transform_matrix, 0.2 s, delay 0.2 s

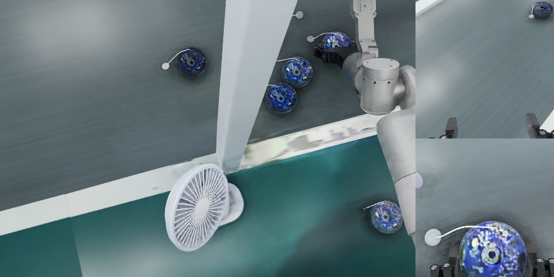R 606 -224 10, 61 10 -79, 16 -99 0, 65. L 259 425 210, 74 -32 -58, -40 -92 -1, 71. Camera 154 24 1054, 22 2 -98, 7 -100 0
right matrix: 0.778 0.162 0.607 0.606 0.128 -0.987 0.099 -0.224 0.615 0.001 -0.788 0.010; gripper: 0.065
left matrix: 0.533 -0.403 0.744 0.259 -0.240 -0.915 -0.323 0.425 0.811 -0.007 -0.585 0.210; gripper: 0.071

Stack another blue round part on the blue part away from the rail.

right matrix: 0.778 0.180 0.602 0.584 0.140 -0.984 0.113 -0.229 0.612 -0.004 -0.791 0.057; gripper: 0.053
